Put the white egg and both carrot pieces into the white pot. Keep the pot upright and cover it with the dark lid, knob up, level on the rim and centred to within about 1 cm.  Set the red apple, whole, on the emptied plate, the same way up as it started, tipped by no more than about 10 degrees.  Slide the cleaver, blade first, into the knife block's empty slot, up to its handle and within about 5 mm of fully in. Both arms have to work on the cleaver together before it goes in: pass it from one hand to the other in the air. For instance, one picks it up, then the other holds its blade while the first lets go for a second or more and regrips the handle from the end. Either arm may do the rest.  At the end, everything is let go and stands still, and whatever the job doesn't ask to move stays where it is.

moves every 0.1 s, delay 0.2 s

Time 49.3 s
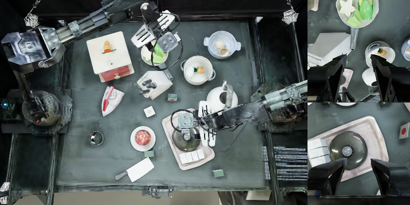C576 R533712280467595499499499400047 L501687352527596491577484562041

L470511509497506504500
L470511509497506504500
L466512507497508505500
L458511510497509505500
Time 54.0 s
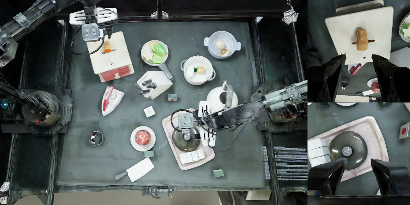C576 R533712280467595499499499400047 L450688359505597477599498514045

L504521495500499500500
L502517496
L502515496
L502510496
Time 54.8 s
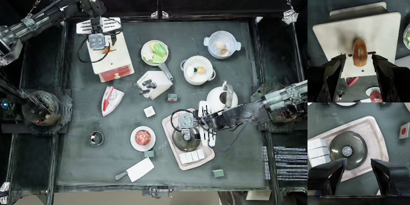C576 R533712280467595499499499400047 L451699359506597478599498516045

L502509496
L502506496
L502504496
L502502496499500500494
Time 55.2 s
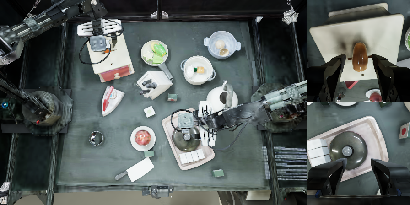C576 R533712280467595499499499400047 L451702359506597478599498516045

L501502496499500500494
L501502496499500500488
L501501496500500500488
L501501497500501500488
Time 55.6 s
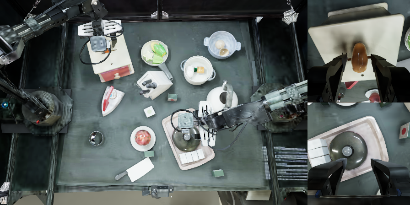C576 R533712280467595499499499400047 L451702359506597478599498517039

L501500498500501500488
L500499499500500500488
L500500499500500500488
L500500499500500500488
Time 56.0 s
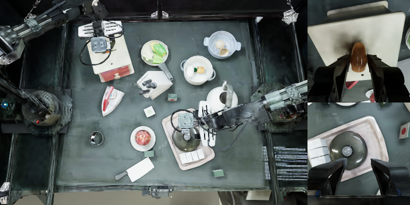C576 R533712280467595499499499400047 L451703358506597477599498516026

L500500499500500500494
L500500499500500500494
L500500500500500500494
L501499499500500500504
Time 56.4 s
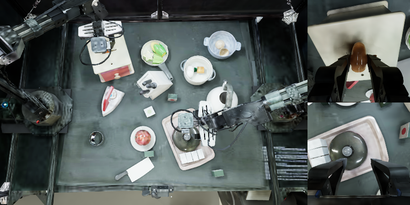C576 R533712280467595499499499400047 L452703358506597477599498516025

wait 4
L500496500
L500492500
L505480500503495497500
L510468501506489494500
L522466500507487492500
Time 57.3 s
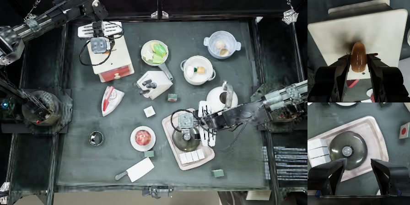C576 R533712280467595499499499400047 L451702357505597477599499517025

L532470498506486492500
L534476498504489493500
L537481498503488494500
L539487497501487495500
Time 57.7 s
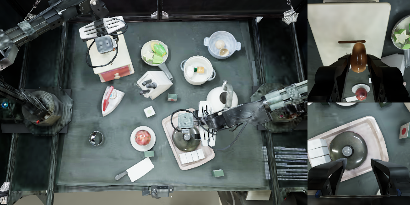C576 R533712280467595499499499400047 L458693355513598483595492531025

L542491496500486496500
L543494496499488497500
L544495496499489496500
L545497496499489496500
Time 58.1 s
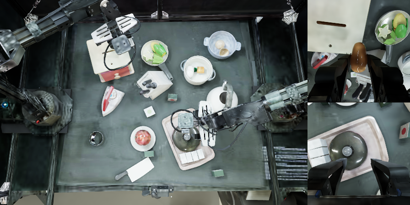C576 R533712280467595499499499400047 L471689353519597487588489546025

L533497499499492497500
L533496499499492496500
L537496499499490496500
L543496497498489495500
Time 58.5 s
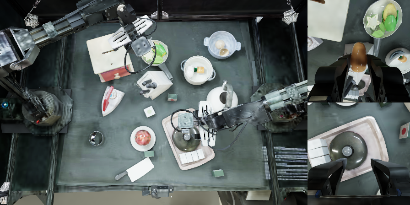C576 R533712280467595499499499400047 L483689350522597487582489556025

L533496497499493496500
L533495499499492496500
L537494500499489495500
L544495497498488494500
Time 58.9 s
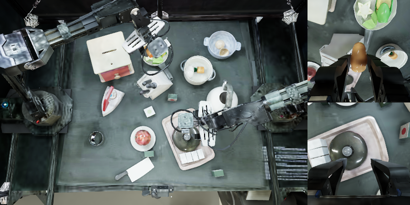C576 R533712280467595499499499400047 L495690347525596487575489565025

L533495497499492495500
L534494498498492494500
L538493499498489493500
L544493497497487493500
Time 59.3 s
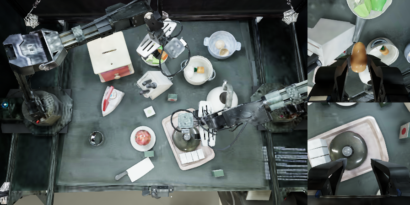C576 R533712280467595499499499400047 L506690345529595488566489574025

L533492498498492494500
L533494498498491494500
L537496498496487494500
L537497498496487494500
